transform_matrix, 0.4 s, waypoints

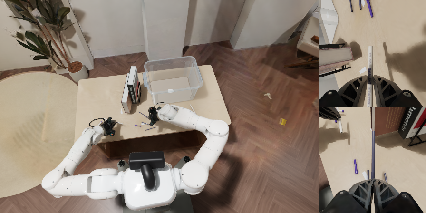R 474 8 112, 29 55 -78, 89 -46 0, 4. L 464 259 76, 62 -38 -69, -57 38 -73, 8. Camera -114 -45 1360, 47 -2 -88, -6 -100 0
right matrix: 0.360 0.887 0.291 0.474 0.694 -0.462 0.552 0.008 0.624 0.004 -0.782 0.112; gripper: 0.004
left matrix: -0.538 -0.571 0.620 0.464 -0.843 0.380 -0.382 0.259 -0.017 -0.728 -0.686 0.076; gripper: 0.008

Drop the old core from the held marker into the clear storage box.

right matrix: 0.478 0.773 0.417 0.507 0.603 -0.634 0.485 -0.088 0.639 0.020 -0.769 0.174; gripper: 0.000
left matrix: -0.531 -0.613 0.585 0.456 -0.818 0.192 -0.542 0.230 0.220 -0.766 -0.604 0.067; gripper: 0.000
